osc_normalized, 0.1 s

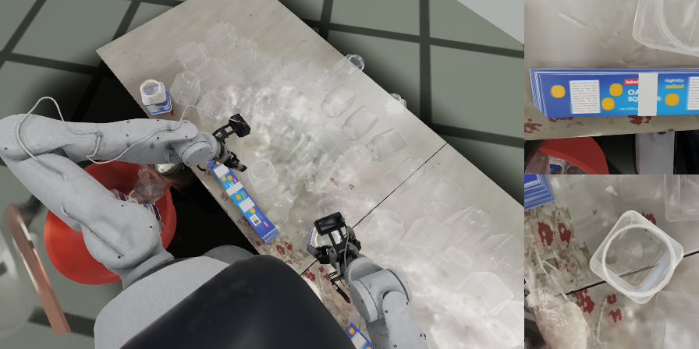R 365 -19 220, 19 55 -82, 95 -32 0, 120. L 322 381 188, 45 -2 -89, -4 -100 1, 119. Camera 169 42 997, 21 26 -94, 77 -64 0

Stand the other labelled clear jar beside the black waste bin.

[-0.006, -0.128, 0.005, 0.003, 0.000, -0.016, -1.00, 0.029, -0.167, -0.004, 0.000, -0.003, -0.093, -1.00]
